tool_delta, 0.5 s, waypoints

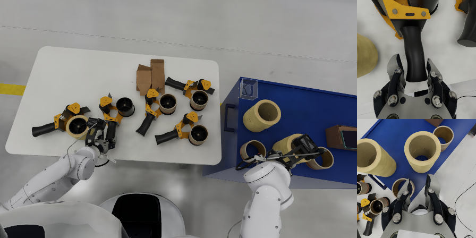R 410 648 100, 63 68 38, 52 0 -85, 35. L -243 895 224, 22 76 62, 97 -12 -20, 54. Camera 934, 7 94 34, 100 -8 0

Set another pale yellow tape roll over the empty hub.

R550540522500500503500 L500500500500500500459
